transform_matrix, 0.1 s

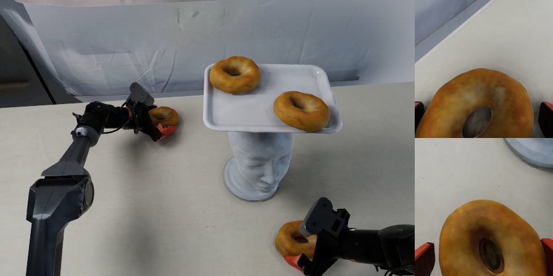R 205 -191 51, 37 43 -82, 75 -66 -1, 99. L 610 118 19, 44 -70 -56, -84 -54 1, 99. Camera -17 33 727, 61 -5 -79, -8 -100 0
right matrix: 0.551 0.750 0.367 0.205 0.612 -0.662 0.433 -0.191 0.567 -0.014 -0.823 0.051; gripper: 0.099
left matrix: 0.310 -0.844 0.439 0.610 -0.469 -0.537 -0.701 0.118 0.827 0.011 -0.562 0.019; gripper: 0.099

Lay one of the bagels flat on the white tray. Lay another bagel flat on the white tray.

right matrix: 0.545 0.750 0.376 0.205 0.613 -0.662 0.431 -0.193 0.572 -0.005 -0.820 0.052; gripper: 0.100
left matrix: 0.306 -0.839 0.450 0.612 -0.474 -0.544 -0.692 0.117 0.826 -0.002 -0.564 0.020; gripper: 0.100
